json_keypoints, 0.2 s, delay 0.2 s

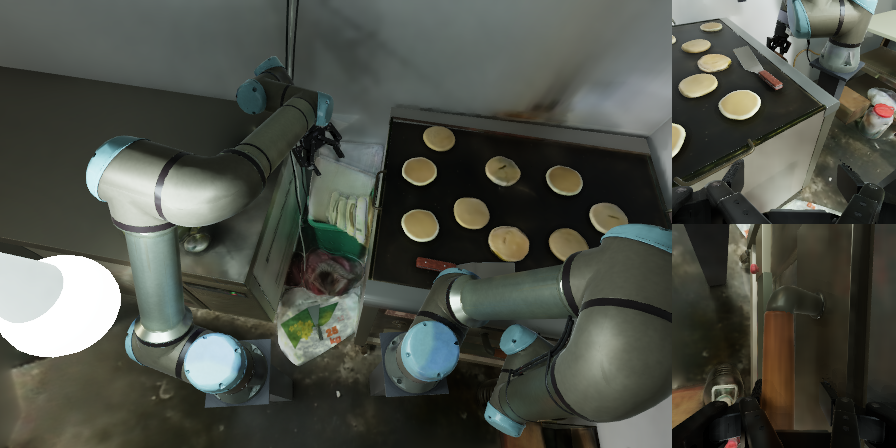R 23 -563 70, 33 -8 -94, 92 -21 34, 55. L 526 -39 334, -55 -50 -67, -67 74 0, 87. Camera -108 -23 1178, 47 -2 -88, -5 -100 0
{"right": {"points": [-17.1, -553.9, 182.5, -11.2, -555.1, 57.0, 57.0, -570.9, 82.5]}, "left": {"points": [592.5, 20.8, 413.9, 490.3, 0.8, 333.7, 562.1, -78.6, 333.5]}}

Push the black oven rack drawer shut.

{"right": {"points": [-31.5, -550.9, 199.3, -25.4, -552.2, 73.9, 42.2, -567.9, 99.1]}, "left": {"points": [592.6, 20.9, 414.0, 490.2, 1.0, 333.9, 562.4, -78.7, 333.6]}}
